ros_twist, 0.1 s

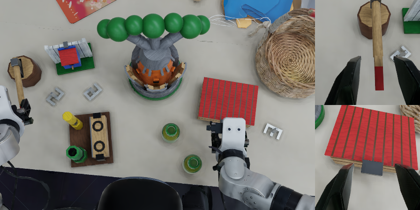R 261 -171 83, 77 -3 -63, 2 -100 7, 47. L 275 334 116, 67 22 -71, 31 -95 0, 37. Camera 96 -14 917, 24 2 -97, 7 -100 0

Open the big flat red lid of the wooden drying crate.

right_twist: {linear: {x: -0.023, y: 0.000, z: -0.014}, angular: {x: 0.09, y: 0.12, z: -0.17}}
right_gripper: {position: 0.048}
left_twist: {linear: {x: 0.000, y: 0.000, z: 0.000}, angular: {x: 0.00, y: 0.00, z: 0.00}}
left_gripper: {position: 0.038}
